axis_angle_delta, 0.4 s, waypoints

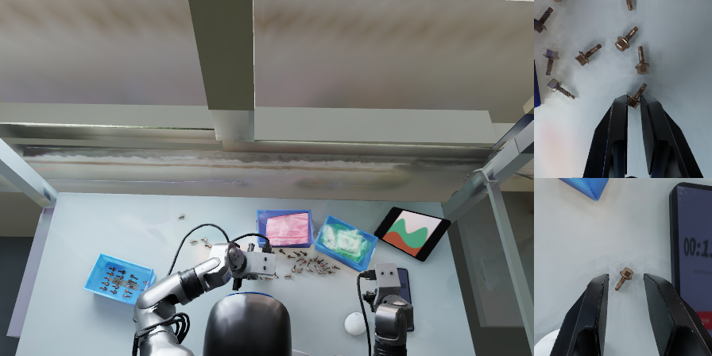R 195 -288 24, 41 3 -91, 4 -100 -1, 25. L 244 4 12, -3 -42 -91, -100 9 -1, 9. Camera 1 -7 1031, 45 -1 -89, 1 -100 2

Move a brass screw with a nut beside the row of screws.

right position: 0.1 0.0 -1.5; rotation: -0.37 0.12 0.92 0.4; gripper: 2.4
left rotation: 0.28 0.00 0.96 0.1; gripper: 0.0
